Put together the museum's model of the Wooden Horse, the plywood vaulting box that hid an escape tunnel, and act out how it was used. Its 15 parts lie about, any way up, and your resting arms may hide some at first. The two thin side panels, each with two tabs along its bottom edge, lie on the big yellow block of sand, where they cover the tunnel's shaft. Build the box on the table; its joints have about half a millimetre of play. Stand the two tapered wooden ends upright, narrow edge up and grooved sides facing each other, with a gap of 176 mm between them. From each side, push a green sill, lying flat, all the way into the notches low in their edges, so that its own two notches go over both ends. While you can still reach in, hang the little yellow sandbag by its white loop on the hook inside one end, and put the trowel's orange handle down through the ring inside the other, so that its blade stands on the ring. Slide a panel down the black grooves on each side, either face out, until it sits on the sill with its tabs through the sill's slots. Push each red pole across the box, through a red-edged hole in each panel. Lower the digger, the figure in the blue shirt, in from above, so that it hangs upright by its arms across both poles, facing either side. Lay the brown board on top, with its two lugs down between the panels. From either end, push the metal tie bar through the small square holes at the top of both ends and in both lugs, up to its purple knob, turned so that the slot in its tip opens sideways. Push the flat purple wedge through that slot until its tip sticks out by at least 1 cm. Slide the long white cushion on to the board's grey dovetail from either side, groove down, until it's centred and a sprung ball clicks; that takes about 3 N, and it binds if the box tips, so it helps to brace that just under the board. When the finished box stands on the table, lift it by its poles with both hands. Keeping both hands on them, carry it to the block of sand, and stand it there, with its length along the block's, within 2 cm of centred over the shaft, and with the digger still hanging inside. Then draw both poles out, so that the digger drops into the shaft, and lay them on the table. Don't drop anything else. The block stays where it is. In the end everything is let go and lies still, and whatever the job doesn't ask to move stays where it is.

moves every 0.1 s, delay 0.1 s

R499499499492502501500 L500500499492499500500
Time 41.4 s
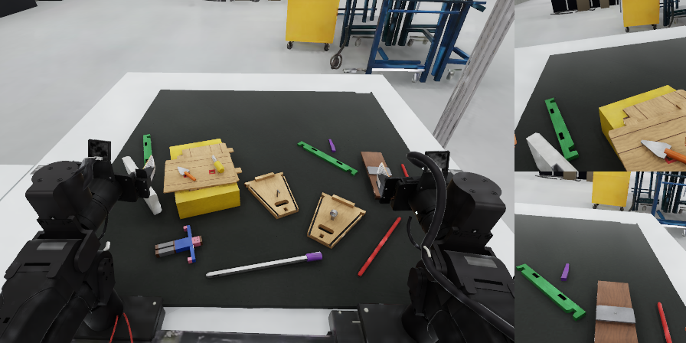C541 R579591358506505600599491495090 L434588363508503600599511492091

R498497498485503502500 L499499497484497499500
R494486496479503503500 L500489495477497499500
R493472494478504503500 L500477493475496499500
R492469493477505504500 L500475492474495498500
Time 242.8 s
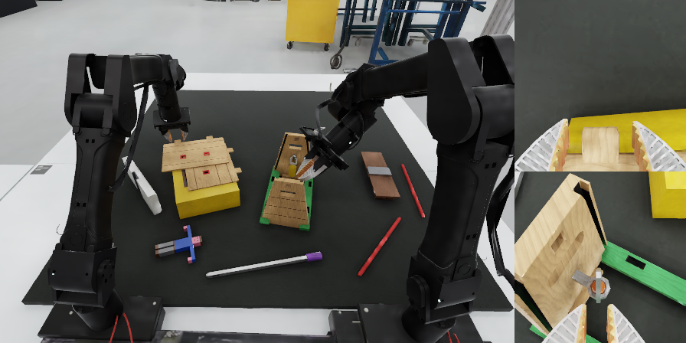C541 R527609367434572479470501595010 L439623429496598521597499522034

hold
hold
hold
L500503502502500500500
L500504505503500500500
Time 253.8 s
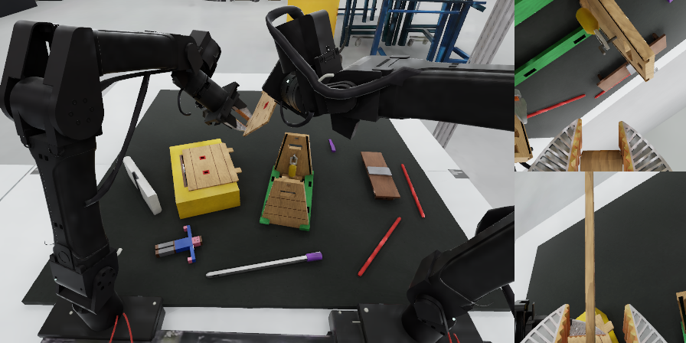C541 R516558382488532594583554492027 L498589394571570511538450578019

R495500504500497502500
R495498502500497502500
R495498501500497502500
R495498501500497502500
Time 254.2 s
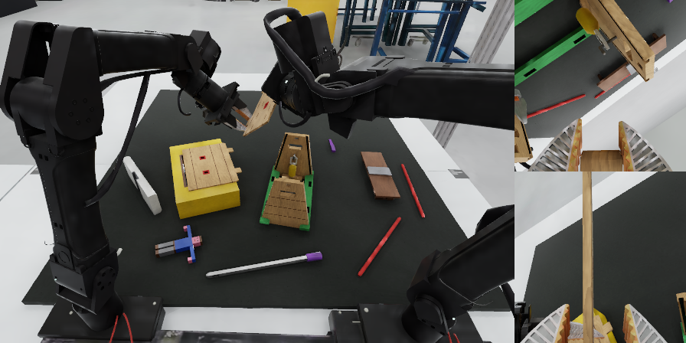C541 R516559383489533594584554491027 L498589394571570511538450578019

R495498501500497502500
R496498501500497501500
R497499501
hold
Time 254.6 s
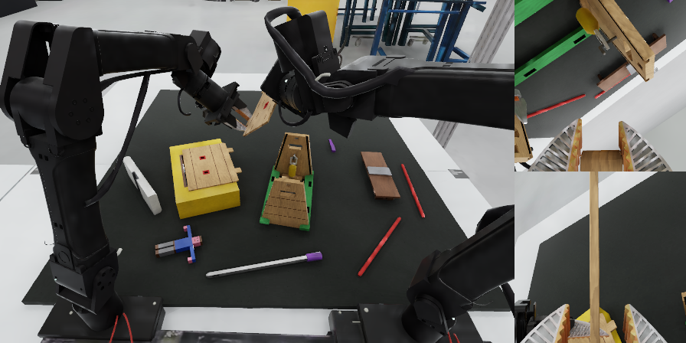C541 R515558384486533594583555493027 L498589394571570511538450578019

hold
hold
hold
hold
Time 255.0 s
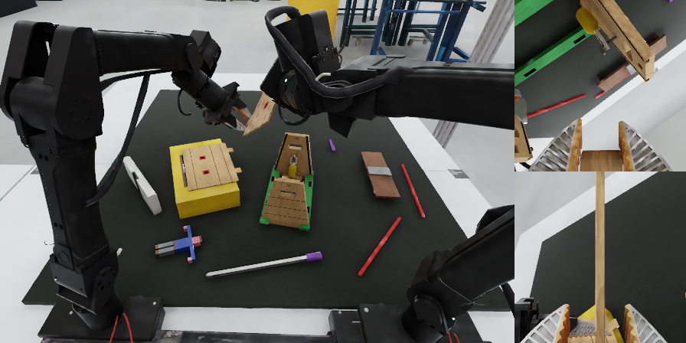C541 R514558384485533593583555494027 L498589394571570511538450578019

R501500500500500500473
R501500500500500500473
R501500500500500500489
hold
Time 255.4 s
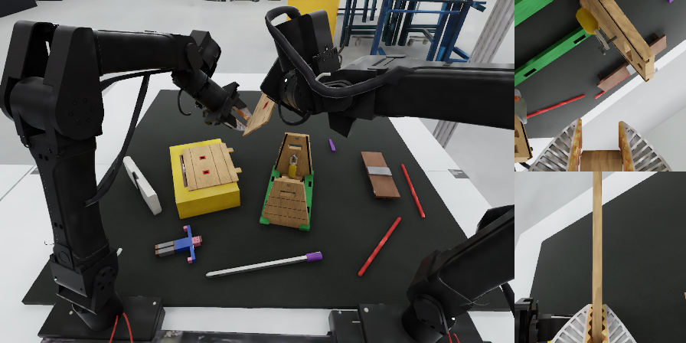C541 R514558384485533593583555494004 L498589394571570511538450578019

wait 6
L500500499500500500521
L500500499500500500521
L498499499500500500518
L497498500
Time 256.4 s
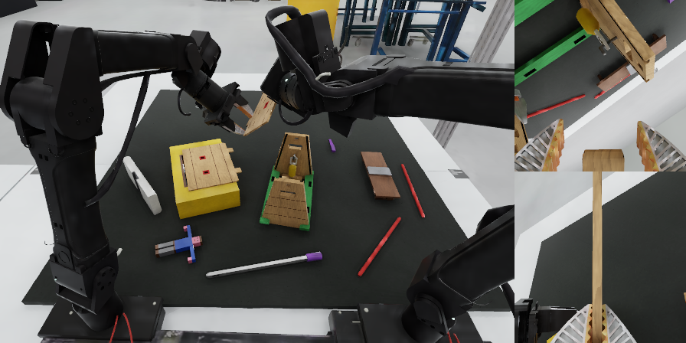C541 R514558384485533593583555494004 L498590393570570511538450578039

L496497500
L496496499
L497495498
L496495498
L496495499
L496495498
L496495498
L496495499
L497494499
L499494499
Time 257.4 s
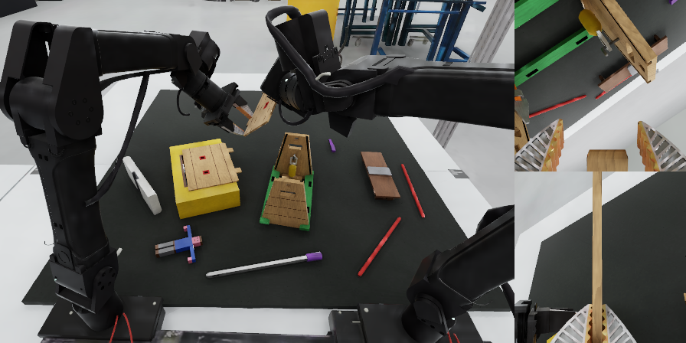C541 R514558384485533593583555494004 L497590393570571510538451579039

L501494500
L502494501
L502495501
L502496501
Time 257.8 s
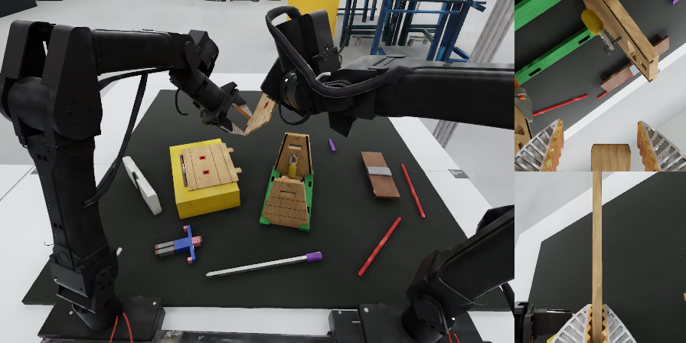C541 R514558384485533593583555494004 L496589393570571510538451578039

L501498500
hold
hold
hold
